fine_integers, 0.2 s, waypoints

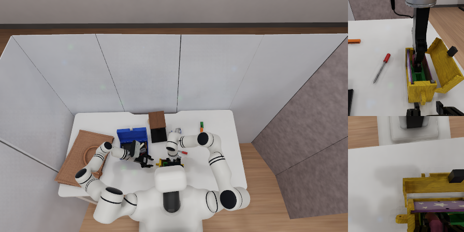R 280 -20 78, -2 -2 -100, 6 100 -2, 24. L 287 121 80, -4 -72 -69, -100 6 0, 35. Camera -106 12 1395, 49 -3 -87, -3 -100 2
28042,-2018,7787,-904,-31240,286,2373,28737,12146,8022,16861,-17843,7235,3508

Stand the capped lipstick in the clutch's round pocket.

28029,-2004,7793,-860,-31258,282,3544,28739,12149,7956,16855,-17805,7341,3650
